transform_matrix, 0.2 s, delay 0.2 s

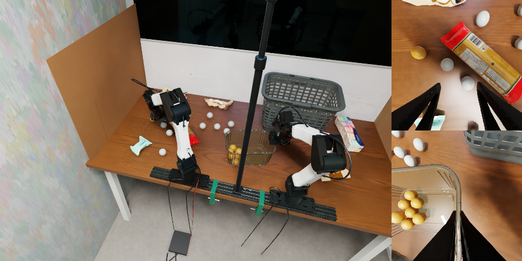R 282 -136 122, 47 25 -85, 27 -95 -13, 7. L 320 488 109, 49 -3 -87, -6 -100 0, 60. Camera -691 41 1022, 71 18 -68, 25 -97 0
right matrix: 0.839 0.272 0.471 0.282 0.168 -0.953 0.251 -0.136 0.517 -0.132 -0.846 0.122; gripper: 0.007
left matrix: 0.871 -0.056 0.488 0.320 -0.049 -0.998 -0.028 0.488 0.489 0.001 -0.872 0.109; gripper: 0.060

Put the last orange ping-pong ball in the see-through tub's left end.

right matrix: 0.847 0.271 0.457 0.280 0.173 -0.954 0.245 -0.136 0.502 -0.129 -0.855 0.119; gripper: 0.000
left matrix: 0.852 -0.059 0.520 0.352 -0.046 -0.998 -0.037 0.552 0.522 0.008 -0.853 0.097
